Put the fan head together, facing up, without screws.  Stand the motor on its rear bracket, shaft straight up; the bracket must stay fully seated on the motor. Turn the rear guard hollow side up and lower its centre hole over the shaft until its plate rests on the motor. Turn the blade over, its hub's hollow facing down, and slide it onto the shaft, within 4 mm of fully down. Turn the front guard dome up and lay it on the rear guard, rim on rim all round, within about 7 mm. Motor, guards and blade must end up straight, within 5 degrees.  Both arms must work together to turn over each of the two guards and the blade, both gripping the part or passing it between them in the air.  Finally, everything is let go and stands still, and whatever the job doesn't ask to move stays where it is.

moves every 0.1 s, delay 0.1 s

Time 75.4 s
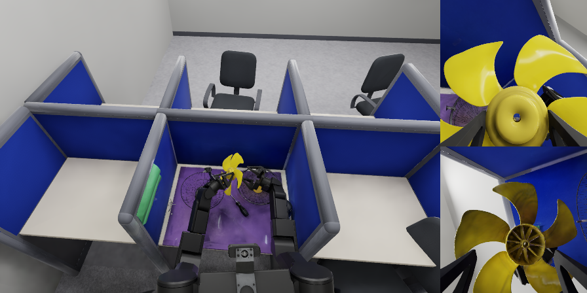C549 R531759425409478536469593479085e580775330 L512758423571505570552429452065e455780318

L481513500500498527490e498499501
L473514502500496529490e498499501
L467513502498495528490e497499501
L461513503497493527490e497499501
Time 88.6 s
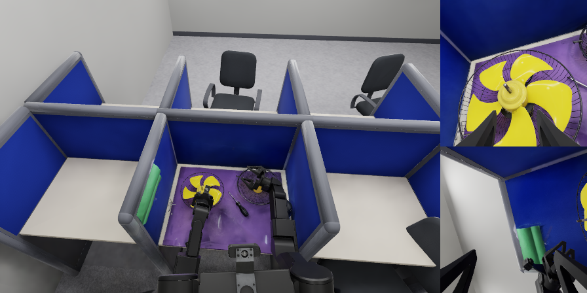C549 R531759425409478536469593479085e580775330 L478779404502550587595526484043e452788295

L524482473518500506500
L524484472518501506500
L525485472517501506500
L522485473517500506500
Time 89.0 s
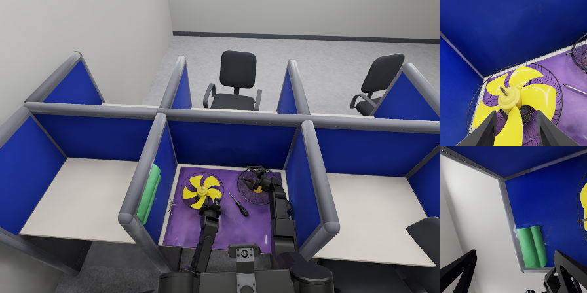C549 R531759425409478536469593479085e580775330 L487775394496527596591541492043e456790283

L524484474517501506500e504501479
L522487475515501506500e501500484
L518489480513501505500
L512493484510500505500
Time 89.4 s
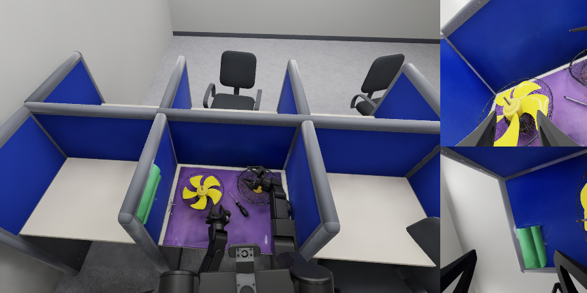C549 R531759425409478536469593479085e580775330 L495770383494504600586551503043e458791274

L507497492505500503500
L507497494504500502500
L506492494507500502500e498500501
L508494492506500501500e497500501
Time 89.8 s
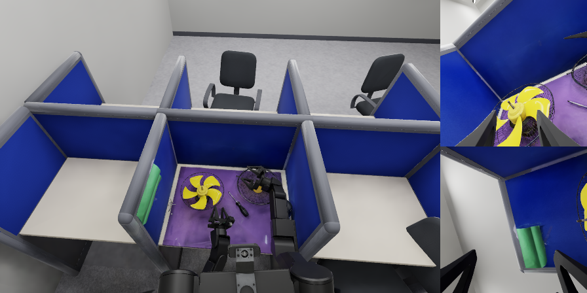C549 R531759425409478536469593479085e580775330 L498768379494495600583555508043e459791270

L508496494505501503500
L504497495504501503500
L502497494504500503500
L502496494505500504500
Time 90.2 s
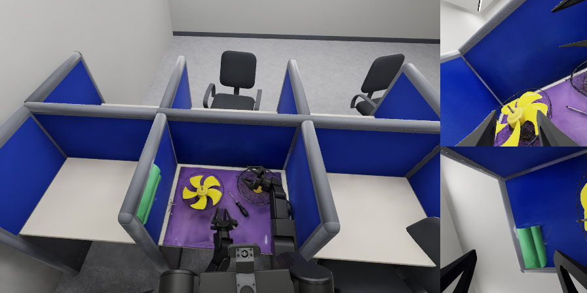C549 R531759425409478536469593479085e580775330 L501767377494489599583556511043e459791270

L503497495504500503500
L501497498503500502500
L500498500e495500504
L499497500
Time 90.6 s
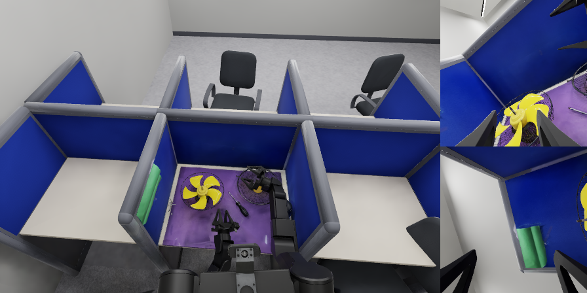C549 R531759425409478536469593479085e580775330 L502767375495486599581557513043e459791269

L499496501
L498495502
L498495502
L498497501
